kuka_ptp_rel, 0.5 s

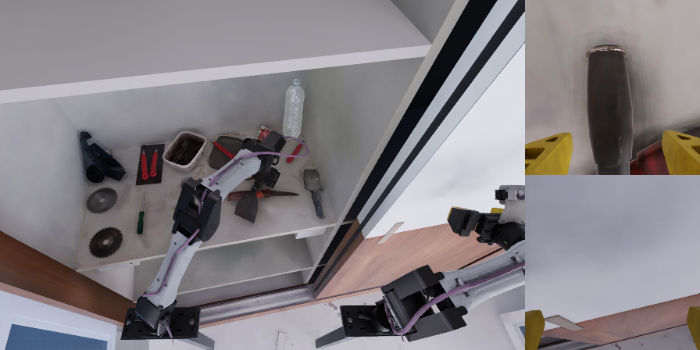R joints -73 68 78 -76 -54 -59, 191 -480 310, 84 1 -54, -2 -100 -4, 94. L joints -35 140 125 -58 -10 -6, 463 20 58, 34 -3 -94, -44 -89 -13, 59. Camera -109 35 906, 57 -2 -82, -1 -100 1

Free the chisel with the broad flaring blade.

L: PTP_REL {A1 0.39, A2 2.03, A3 -0.36, A4 2.45, A5 0.45, A6 0.77}
L: GRIP(59.7)
